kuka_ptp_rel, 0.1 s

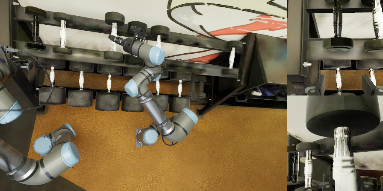R joints -48 -87 -66 -57 94 47, 533 -67 773, 62 61 -49, 20 -73 -65, 29. L joints -59 -67 -62 -106 70 28, 381 345 764, 65 -5 -76, -7 -100 0, 59. Camera -2 -9 1530, 26 -25 -93, -8 -97 24

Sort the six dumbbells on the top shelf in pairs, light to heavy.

R: PTP_REL {A1 0.44, A2 -0.39, A3 -0.10, A4 0.59, A5 -0.40, A6 0.08}
R: GRIP(17.7)
L: GRIP(57.8)
